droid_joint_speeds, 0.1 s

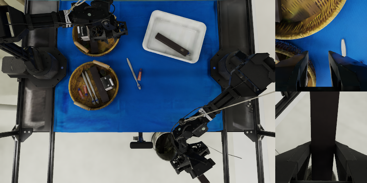R joints 44 23 0 62 67 -106, -455 -226 158, -71 -42 -56, -52 85 3, 26. L joints 17 2 17 0 72 -86, 98 127 139, 0 1 -100, 22 -97 -1, 25. Camera -235 11 958, 12 -1 -99, 0 -100 1

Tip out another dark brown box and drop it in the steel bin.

[-0.11, 0.12, 0.16, 0.53, 0.12, -0.45, 0.99, -0.37, 0.23, -0.21, 0.00, -0.04, -0.49, 0.62]
